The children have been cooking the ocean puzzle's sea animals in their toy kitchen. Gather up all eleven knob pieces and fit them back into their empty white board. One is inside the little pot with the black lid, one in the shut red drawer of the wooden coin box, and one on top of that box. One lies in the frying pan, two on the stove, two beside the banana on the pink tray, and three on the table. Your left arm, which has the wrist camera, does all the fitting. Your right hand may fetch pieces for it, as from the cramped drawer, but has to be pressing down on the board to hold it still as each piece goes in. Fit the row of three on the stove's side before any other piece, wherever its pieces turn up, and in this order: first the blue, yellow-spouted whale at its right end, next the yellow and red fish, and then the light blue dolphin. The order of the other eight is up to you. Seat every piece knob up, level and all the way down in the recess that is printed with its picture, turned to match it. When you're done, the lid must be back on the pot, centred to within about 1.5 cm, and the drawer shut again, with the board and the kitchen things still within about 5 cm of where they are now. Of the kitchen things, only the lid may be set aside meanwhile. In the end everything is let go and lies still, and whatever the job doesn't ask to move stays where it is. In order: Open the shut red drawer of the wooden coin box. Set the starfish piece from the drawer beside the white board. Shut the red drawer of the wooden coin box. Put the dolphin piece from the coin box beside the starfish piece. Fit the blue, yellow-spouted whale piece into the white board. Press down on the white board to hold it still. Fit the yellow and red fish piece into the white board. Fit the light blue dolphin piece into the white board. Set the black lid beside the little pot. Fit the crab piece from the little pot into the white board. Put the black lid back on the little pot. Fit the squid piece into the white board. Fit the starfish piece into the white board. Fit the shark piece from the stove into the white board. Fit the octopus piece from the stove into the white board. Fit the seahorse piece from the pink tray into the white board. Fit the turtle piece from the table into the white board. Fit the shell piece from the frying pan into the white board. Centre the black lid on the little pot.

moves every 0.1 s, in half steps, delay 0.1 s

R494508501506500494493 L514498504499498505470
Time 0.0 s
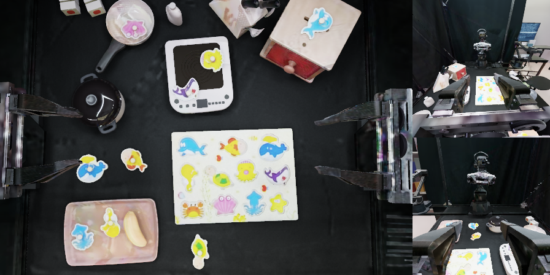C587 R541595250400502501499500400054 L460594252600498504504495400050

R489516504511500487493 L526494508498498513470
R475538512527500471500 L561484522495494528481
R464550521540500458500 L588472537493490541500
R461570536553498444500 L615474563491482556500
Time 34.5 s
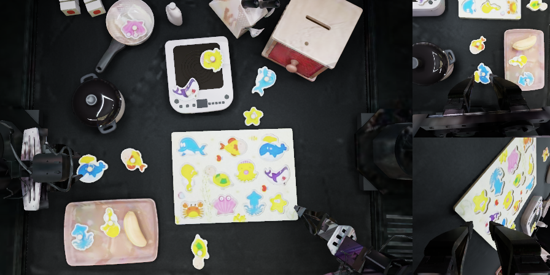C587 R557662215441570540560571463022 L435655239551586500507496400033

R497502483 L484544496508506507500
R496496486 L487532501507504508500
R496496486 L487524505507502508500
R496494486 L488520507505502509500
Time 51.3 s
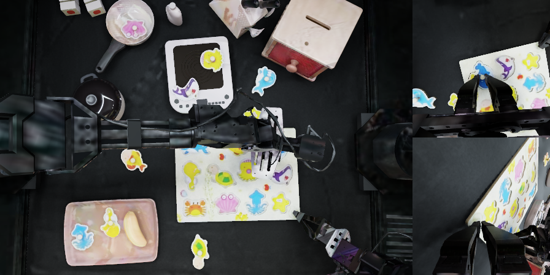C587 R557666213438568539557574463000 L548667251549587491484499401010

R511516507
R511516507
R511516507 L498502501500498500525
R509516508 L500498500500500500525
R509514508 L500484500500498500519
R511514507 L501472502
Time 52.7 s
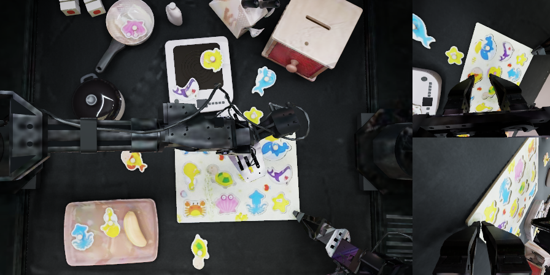C587 R557666213437568539557574463000 L524658250532595496551479417033

R509516508 L389482483482406522500
R510516506 L392486484485406522500
R511516507 L392490484491404521500
R510516506 L391494482493404520500
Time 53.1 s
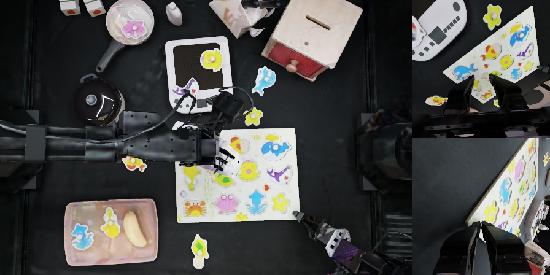C587 R557666213437568539557574463000 L503656248517598500593484466033

R509516508 L389496483497404518500
R509514508 L387498484499404519500
R511514507 L384502486504406519500
R511514507 L383504485506408518500
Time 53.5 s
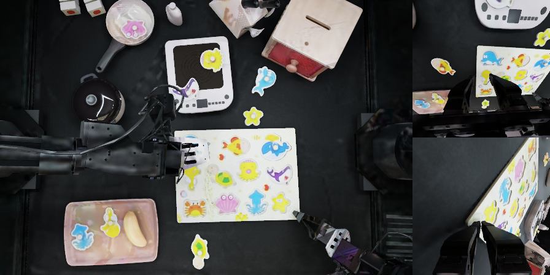C587 R557666213437568539557574463000 L483656246504600504596495528033

R511514507 L391506487509422516500
R509514508 L400510486510434513500
R509514508 L422520492509450511500
R509514508 L441526495508462509500
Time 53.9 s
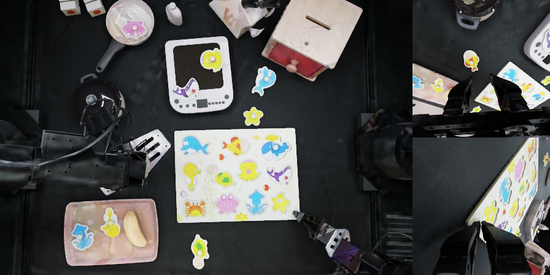C587 R557666213437568539557574463000 L466657244493600507574500568033

R511514507 L463530496506476506500
R511514507 L479526496504488502500
R511514507 L491518496
R509512508 L496512498
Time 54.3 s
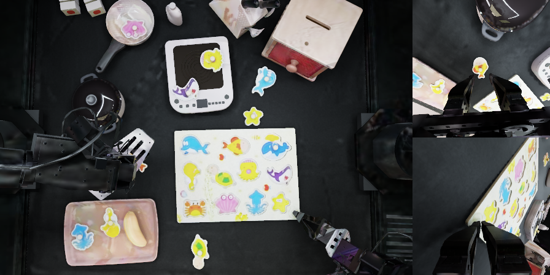C587 R557666213437568539557574463000 L461660244491599508566500575033

R509512508 L498508497
R511512507 L498508497
R510512506 L498508497
R511514507 L497508499
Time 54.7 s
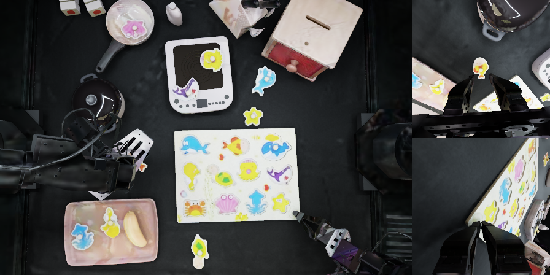C587 R557666213437568539557574463000 L461660243491599509566499575033

R509514508 L498506501
R509514508
R511514507
R511514507
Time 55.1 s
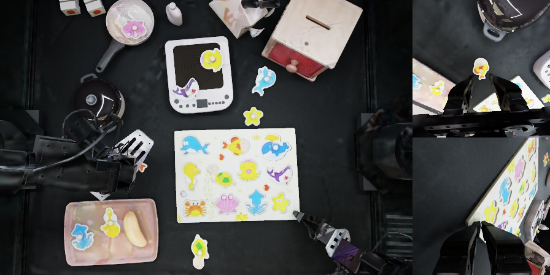C587 R557666213437568539557574463000 L461661243490599509566500575033

R511514507
R509514508
R509514508 L500506500
R509514508 L499514498
R511514507 L499524498501500502500
R511516507 L499528498
R511516507 L499526498
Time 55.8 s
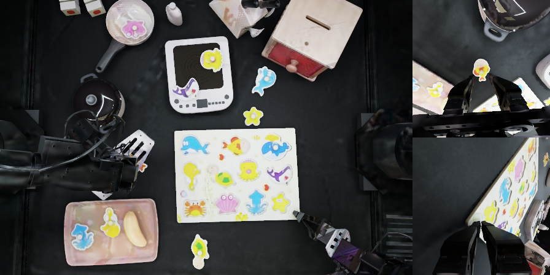C587 R557666213437568539557574463000 L461664244489599509565500576033

R509516508 L497524499
R509514508 L497520502
R511514507 L500514500
R511516507 L500510500
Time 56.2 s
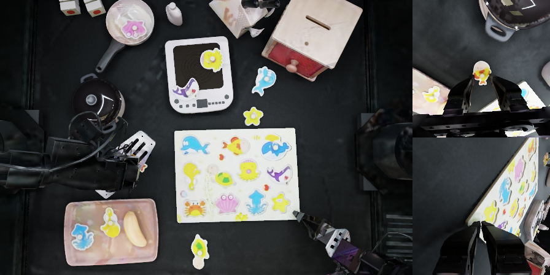C587 R557666213437568539557574463000 L460668244489599509566500575033

R511516507 L498508501
R509516508
R509516508
R509516508
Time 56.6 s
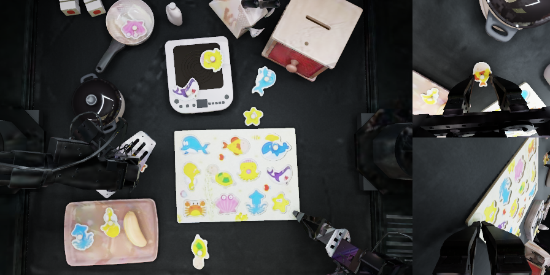C587 R557666213437568539557574463000 L460669244489599509566500575033

R511516507
R511516507
R511516507
R509516508
R508516507
R509516508
R510516506
R510514506 L502500499500500500467
R510514506 L502500499500500500467
R509514508 L500500500500500500480
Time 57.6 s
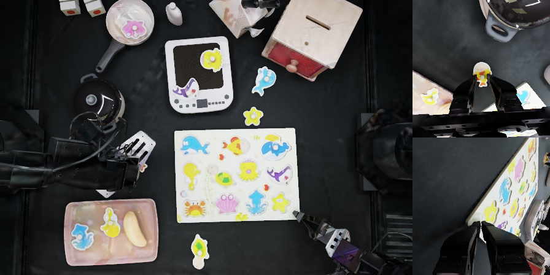C587 R557666213437568539557574463000 L460669244489599509566500575010

R509514508 L502498499500500500492
R511514507 L502498499500500500492
R511514507 L500498500500500500492
R511512507
R509512508
R509512508
R509512508 L502496499
R511512507 L504484500500504500492
R511514507 L506472499497508499492
R511514507 L523454500496528500492
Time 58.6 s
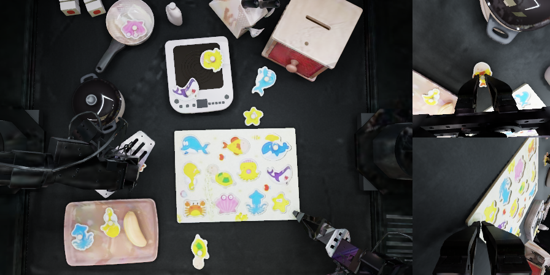C587 R557666213437568539557574463000 L460667244487599510569502572010

R509514508 L539440503491548501492
R509514508 L564448507488570503492
R509516508 L583458512486582504492
R511516507 L597474516484592505492
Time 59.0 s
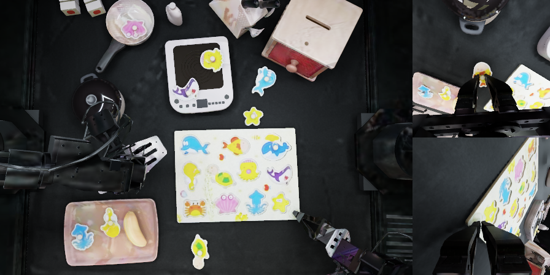C587 R557666213437568539557574463000 L468660244488599508591507541010

R511516507 L600484516483598507492
R511516507 L601490518482602506492
R508516507 L598492517482602506492
R508516507 L599494519483602503492
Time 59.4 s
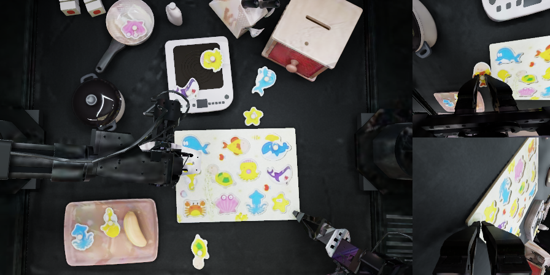C587 R557666213437568539557574463000 L484658246488599506596513475010

R511516507 L598494517483602503492
R511514507 L601492518482602501492
R510514506 L601492518482602501492
R509514508 L603492522483600498492
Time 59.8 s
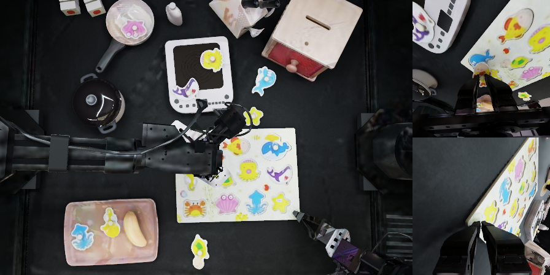C587 R557666213437568539557574463000 L499659248487599503558510420010

R509514508 L604490521483596498492
R511516507 L599492519485584497492
R511516507 L589492518486572496492
R511516507 L573498515490554494492
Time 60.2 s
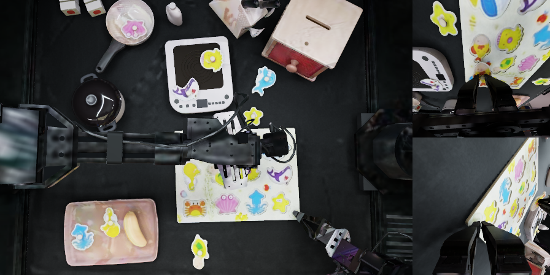C587 R557666213437568539557574463000 L515660250486599501506502400010

R509514508 L557504515494540494492
R509514508 L538506513496520493492
R509514508 L524504509499508494492
R511514507 L517494509499502494492
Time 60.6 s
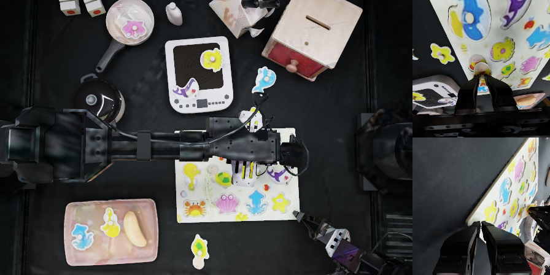C587 R557666213437568539557574463000 L520665251486599501489499401010

R511514507 L514486508498500492492
R511514507 L514482508499500491492
R508514507 L512480509500500493492
R509514508 L510480510499500494492
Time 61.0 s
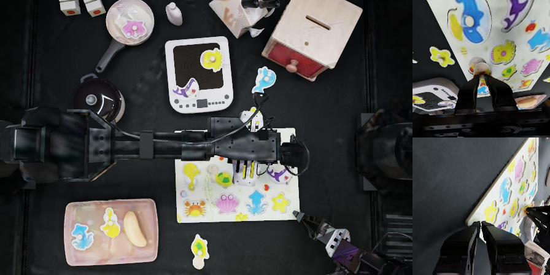C587 R557666213437568539557574463000 L521665250487599501488499401010

R509514508 L509482508
R511514507 L511482507499500494492
R511514507 L510482506
R511514507 L507484500
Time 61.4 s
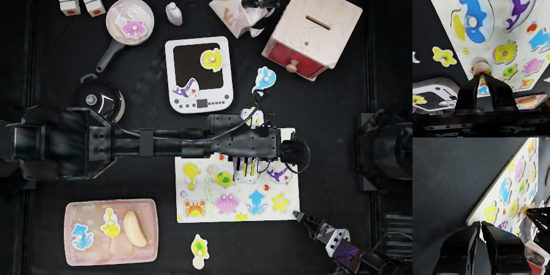C587 R557666213437568539557574463000 L521665252488599500489499401010

R508514507 L504488500
R509514508 L504488500
R509514508 L502490499
R511514507 L502492499
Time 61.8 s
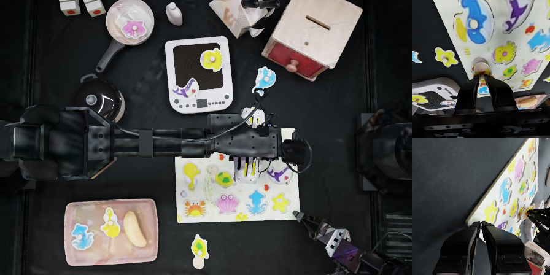C587 R557666213437568539557574463000 L522664252489599500488499401010

R511514507 L500496500
R511514507
R509514508
R509514508 L500504500
R509514508 L502508503500498500492
R511514507 L505512504
R511514507 L505514504
